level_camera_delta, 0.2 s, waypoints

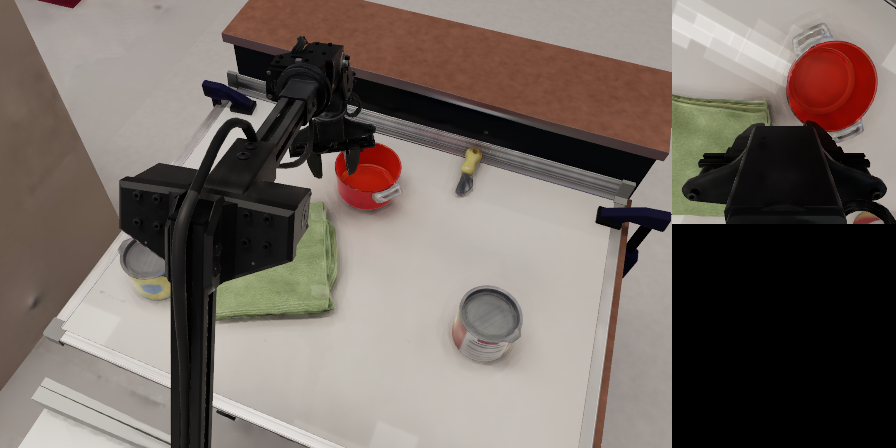R -3 517 454, 6 100 4, 99 -6 11, 32. Camera 607, 0 82 58, 100 0 0

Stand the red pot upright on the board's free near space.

R500505514499500499499
